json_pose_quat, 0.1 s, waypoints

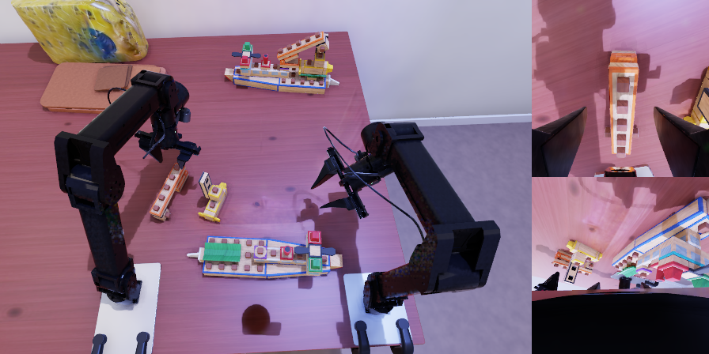R 208 -153 165, -19 71 -68, -90 -40 -17, 49. L 324 234 101, -21 9 -97, -28 -96 -3, 61. Camera -110 -43 851, 47 2 -88, 4 -100 0
{"right": {"position": [0.208, -0.153, 0.165], "rotation": [0.281, -0.786, 0.468, 0.288], "gripper": 0.049}, "left": {"position": [0.324, 0.234, 0.101], "rotation": [0.029, -0.984, 0.137, 0.113], "gripper": 0.061}}

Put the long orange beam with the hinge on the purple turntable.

{"right": {"rotation": [0.283, -0.787, 0.465, 0.290], "gripper": 0.050}, "left": {"position": [0.326, 0.231, 0.096], "rotation": [0.018, -0.983, 0.146, 0.108]}}
